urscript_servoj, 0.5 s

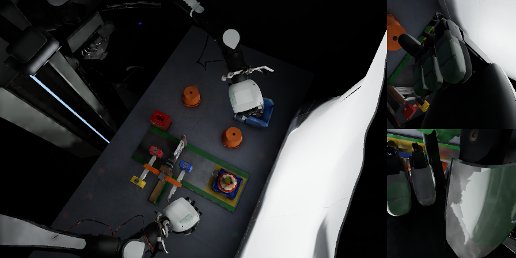R joints -28 -83 109 -87 43 -5, 534 -131 18, -23 12 -97, -46 -89 -1, 71, tips 31 119 75, 33 24 82, 22 75 8, 38 73 -4, 53 71 -16. L joints 15 -56 90 100 -33 -6, 550 290 142, -4 -4 -100, 67 -74 0, 29, tips 27 -101 79, 26 -45 81, 19 -74 16, 35 -73 4, 52 -73 -8. Camera 571 -108 850, -18 32 -93, 87 49 0
servoj([-0.4875, -1.4500, 1.9006, -1.5253, 0.7590, -0.0897]) # right
rq_move(65) # right
set_thumb([0.031, 0.119, 0.075]) # right
set_index([0.033, 0.024, 0.082]) # right
set_middle([0.022, 0.075, 0.008]) # right
set_ring([0.038, 0.073, -0.004]) # right
set_little([0.053, 0.071, -0.016]) # right
servoj([0.2670, -0.9839, 1.5770, 1.7393, -0.5711, -0.1043]) # left
rq_move(178) # left
set_thumb([0.027, -0.101, 0.079]) # left
set_index([0.026, -0.045, 0.081]) # left
set_middle([0.019, -0.074, 0.016]) # left
set_ring([0.035, -0.073, 0.004]) # left
set_little([0.052, -0.073, -0.008]) # left

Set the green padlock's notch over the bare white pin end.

servoj([-0.5258, -1.5651, 2.3174, -1.5625, 1.2486, -0.1887]) # right
rq_move(91) # right
set_index([0.033, 0.023, 0.082]) # right
rq_move(163) # left
